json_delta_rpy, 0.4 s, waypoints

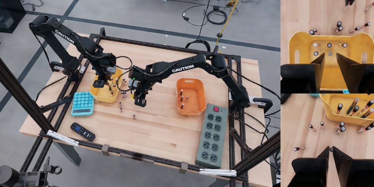R -77 76 57, -6 44 -89, 99 15 0, 9. L -28 236 79, 1 -27 -96, -100 -2 -1, 30. Camera -666 -84 993, 54 12 -83, 22 -98 0

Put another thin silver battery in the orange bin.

{"right": {"position": {"x": 12.6, "y": -161.8, "z": 27.8}, "rotation": {"roll": -13.8, "pitch": -1.8, "yaw": 0.3}, "grip": 0.00}, "left": {"position": {"x": -11.1, "y": -25.8, "z": 20.9}, "rotation": {"roll": 2.4, "pitch": 0.3, "yaw": 5.7}}}
